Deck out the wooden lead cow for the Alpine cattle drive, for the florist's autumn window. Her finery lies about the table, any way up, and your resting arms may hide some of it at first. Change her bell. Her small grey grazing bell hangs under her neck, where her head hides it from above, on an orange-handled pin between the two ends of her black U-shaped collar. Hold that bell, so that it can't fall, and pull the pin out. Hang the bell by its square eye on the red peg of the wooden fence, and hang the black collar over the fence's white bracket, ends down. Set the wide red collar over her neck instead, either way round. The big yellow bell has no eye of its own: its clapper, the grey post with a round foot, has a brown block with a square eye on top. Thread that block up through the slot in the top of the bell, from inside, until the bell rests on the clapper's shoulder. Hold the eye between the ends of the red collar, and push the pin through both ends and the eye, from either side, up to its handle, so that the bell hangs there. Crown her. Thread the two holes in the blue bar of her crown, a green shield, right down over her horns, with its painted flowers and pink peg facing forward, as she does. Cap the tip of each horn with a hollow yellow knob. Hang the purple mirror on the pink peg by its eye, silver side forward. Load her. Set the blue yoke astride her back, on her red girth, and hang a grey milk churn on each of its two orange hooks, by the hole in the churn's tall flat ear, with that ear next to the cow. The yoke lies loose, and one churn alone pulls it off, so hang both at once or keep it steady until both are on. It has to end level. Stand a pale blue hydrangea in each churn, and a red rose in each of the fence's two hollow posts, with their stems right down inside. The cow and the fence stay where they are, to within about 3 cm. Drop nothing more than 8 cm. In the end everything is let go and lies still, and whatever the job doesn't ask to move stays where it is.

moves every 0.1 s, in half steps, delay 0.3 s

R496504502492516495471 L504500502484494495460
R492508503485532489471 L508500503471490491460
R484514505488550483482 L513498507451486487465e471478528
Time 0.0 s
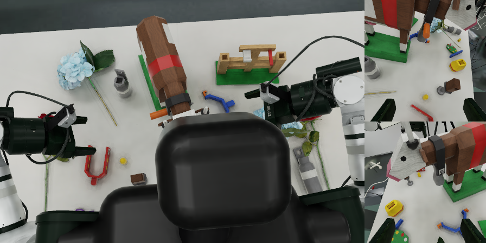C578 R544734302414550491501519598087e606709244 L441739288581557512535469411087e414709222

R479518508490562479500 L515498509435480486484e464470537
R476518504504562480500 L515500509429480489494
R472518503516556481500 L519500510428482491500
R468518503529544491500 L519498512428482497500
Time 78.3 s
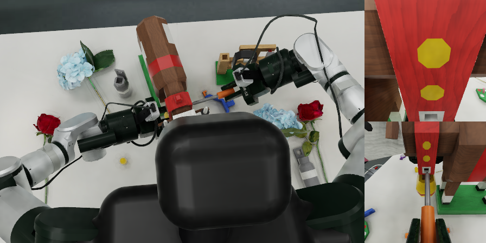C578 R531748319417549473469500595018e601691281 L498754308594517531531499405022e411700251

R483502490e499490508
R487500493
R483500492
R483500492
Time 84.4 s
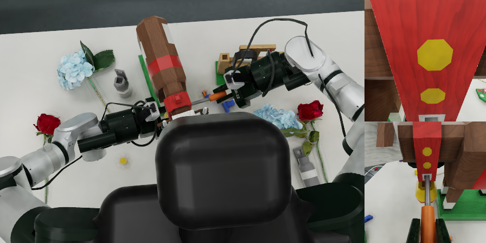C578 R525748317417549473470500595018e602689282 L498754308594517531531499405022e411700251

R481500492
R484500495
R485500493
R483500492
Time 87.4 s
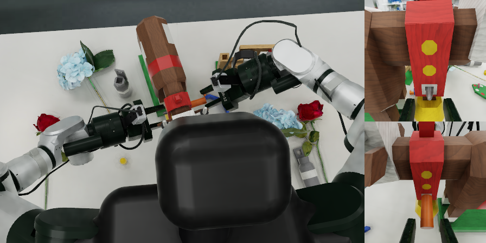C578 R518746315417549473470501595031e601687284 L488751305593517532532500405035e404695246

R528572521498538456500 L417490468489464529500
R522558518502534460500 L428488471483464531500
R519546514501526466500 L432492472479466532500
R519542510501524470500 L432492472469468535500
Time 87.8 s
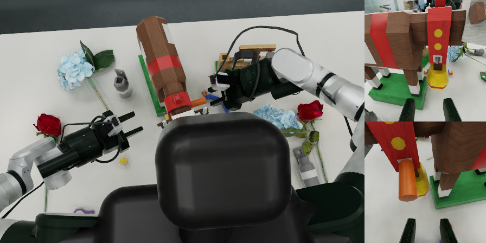C578 R523759320426566489491506599031e603685284 L469748299580531551552505415035e393683231

R515538511503522472500e473460536 L428492471460468539500
R515538509500518474500e464464537 L434488474453476532500
R515536511500518476500 L440488474447482525500
R521552516500520474500 L451490485456490518500
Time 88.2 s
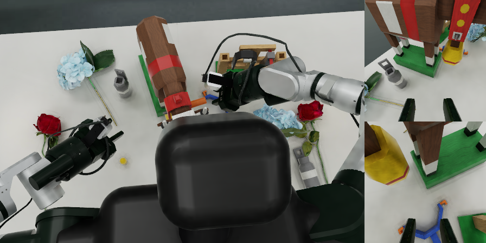C578 R527769324444583504515506599031e601679288 L454747295555559559570506429035e389670219

R526568522501522470500 L465492489465494509500e501438550
R520556518500514480500 L469496491470496503500
R513536511501504492500e487532493 L472496495474498500500
R509518507e503526488 L474496496474498496500
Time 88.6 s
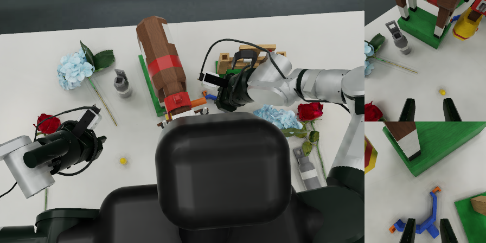C578 R531779327461592511531502595031e593676294 L444745290538583540578494437035e386653228

R502508500 L474496496474496494500
L470496495473496489500
L470494493471498485500
L478496498479498486500
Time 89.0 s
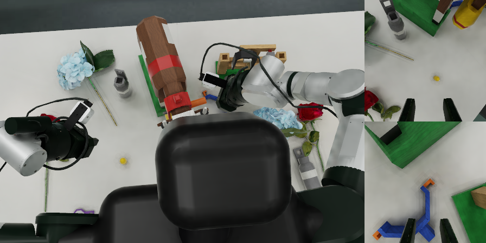C578 R533785329468594513535500594031e589680294 L439744288540589523578480441035e387648233

L486498501487498491500
L494500499494498495500
hold
hold
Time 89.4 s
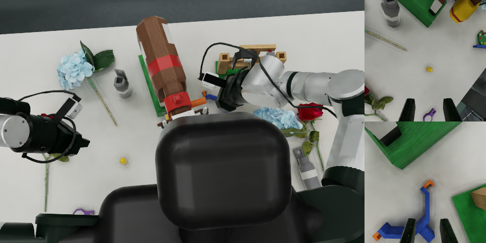C578 R533785329468594513535500594031e589680294 L434743286548588507576463446035e387650233

hold
hold
R496512502
R492524503
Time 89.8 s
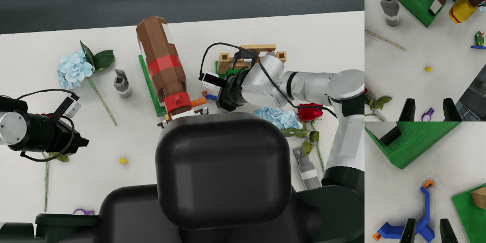C578 R533786329468594513535500594031e588681294 L434743287549587507576462447035e387651234

R488538503
R486546505
R486542505
R488532505
R494518503
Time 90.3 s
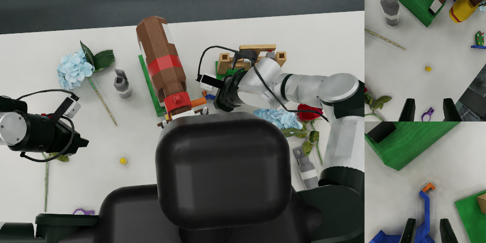C578 R532791330468594513535499594031e585685293 L434743286549587507576462447035e387651233

R496510502
hold
hold
hold
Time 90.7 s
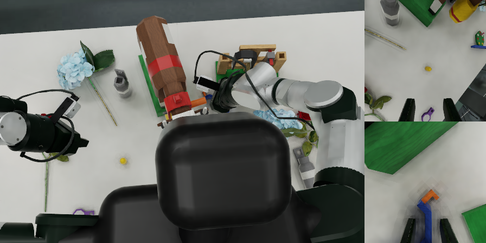C578 R529797331468594513535499594031e580691292 L434743286549587507576462447035e387651233

hold
R500500498500500500470
R500500498500500500470
R500500500500500500483
